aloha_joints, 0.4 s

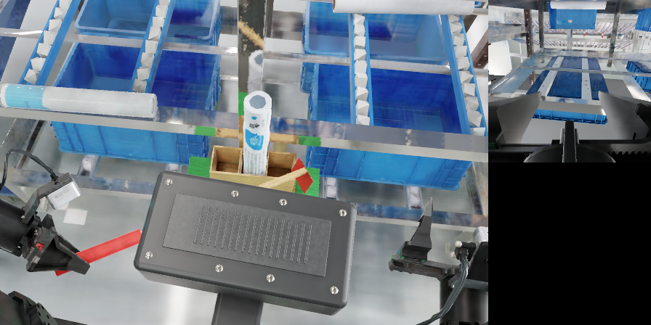R joints 1 3 -1 0 1 -3, 247 -257 185, 100 -1 -7, 1 100 -4, 81. L joints 40 97 41 -76 30 81, 126 244 61, -13 -77 -62, 44 51 -74, 21. Camera 6 -24 767, 41 8 -91, 19 -98 0
[0.703, 1.697, 0.717, -1.332, 0.526, 1.418, 0.24, 0.018, 0.058, -0.009, 0.004, 0.023, -0.058, 0.94]

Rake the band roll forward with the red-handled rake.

[0.516, 1.667, 0.625, -1.121, 0.749, 1.209, 0.00, 0.051, 0.179, 0.011, 0.041, 0.025, 0.027, 0.94]
